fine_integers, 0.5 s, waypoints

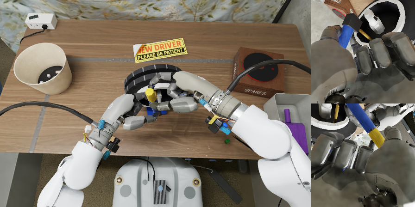R 396 14 343, -11 80 -59, -99 -12 1, 33, tips -38 -151 234, -34 -194 235, -9 -152 134, 12 -153 130, 32 -156 123. L 405 3 243, 14 -81 -57, 98 18 -2, 19, tips -51 154 226, -52 184 227, -23 155 128, -2 156 126, 18 165 120. Camera 163 4 823, 41 0 -91, 0 -100 0
39636,1369,34280,-17765,15755,9087,3253,-3771,-15128,23415,-3412,-19370,23464,-949,-15181,13399,1198,-15322,12960,3211,-15609,12323,40452,324,24291,14602,17679,-7872,1872,-5088,15418,22584,-5174,18420,22742,-2306,15548,12764,-216,15634,12596,1838,16453,11953

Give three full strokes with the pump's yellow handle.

39461,1543,34631,-17847,15494,9095,3599,-3720,-15214,23392,-3418,-19390,23468,-947,-15177,13404,1198,-15323,12959,3211,-15610,12322,39871,-211,24218,14679,17626,-8052,0,-5093,15407,22588,-5176,18428,22744,-2306,15548,12763,-216,15634,12596,1838,16453,11953
